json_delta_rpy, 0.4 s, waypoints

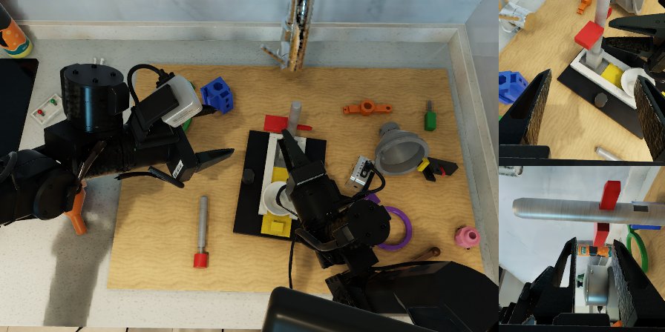R 449 78 151, 80 60 2, 3 -1 -100, 26. L 415 173 204, 59 -66 -47, -75 -66 -1, 63. Camera 194 62 706, 34 10 -93, 27 -96 0

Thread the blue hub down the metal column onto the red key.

{"right": {"position": {"x": 8.8, "y": -44.3, "z": 73.7}, "rotation": {"roll": -15.3, "pitch": -23.2, "yaw": 7.0}, "grip": 0.44}, "left": {"position": {"x": 59.6, "y": 49.8, "z": -68.2}, "rotation": {"roll": 0.8, "pitch": 1.5, "yaw": 6.6}, "grip": 0.72}}
